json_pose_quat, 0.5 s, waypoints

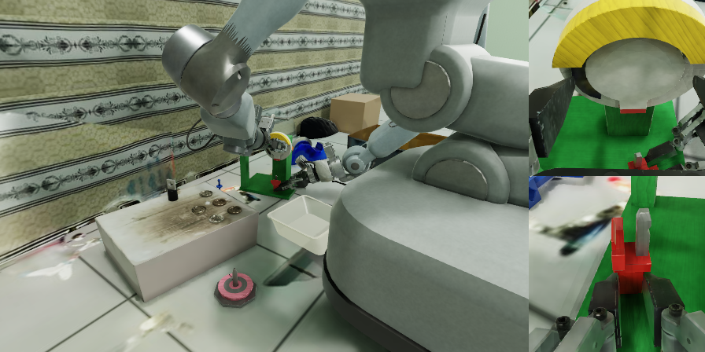R 421 -70 21, 73 54 -43, 59 -81 0, 16. L 439 -81 168, 31 -84 -43, -94 -35 0, 79. Camera -261 684 518, 64 -65 -40, -71 -70 0
{"right": {"position": [0.421, -0.070, 0.021], "rotation": [0.167, -0.802, -0.264, -0.509], "gripper": 0.016}, "left": {"position": [0.439, -0.081, 0.168], "rotation": [0.303, 0.694, -0.485, 0.437], "gripper": 0.079}}

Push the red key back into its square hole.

{"right": {"position": [0.430, -0.080, 0.047], "rotation": [0.136, -0.816, -0.216, -0.518], "gripper": 0.000}, "left": {"gripper": 0.064}}
